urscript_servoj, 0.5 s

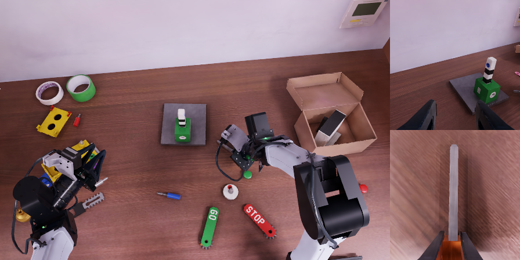R joints 8 105 54 -16 -15 -33, 373 -150 18, 34 31 -89, 70 -72 2, 14. L joints 22 72 23 39 57 4, 336 238 216, 82 -57 -8, -57 -82 7, 33. Camera -1 1 919, 47 -3 -88, -9 -100 -2
servoj([0.1372, 1.8337, 0.9420, -0.2734, -0.2532, -0.5781]) # right
rq_move(218) # right
servoj([0.3883, 1.2483, 0.3985, 0.6857, 1.0019, 0.0761]) # left
rq_move(166) # left

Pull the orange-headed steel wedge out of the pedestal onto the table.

servoj([0.1350, 1.8402, 0.9293, -0.2777, -0.2611, -0.5820]) # right
rq_move(183) # right
servoj([0.3532, 1.2462, 0.3804, 0.7032, 0.9507, 0.0680]) # left
rq_move(163) # left
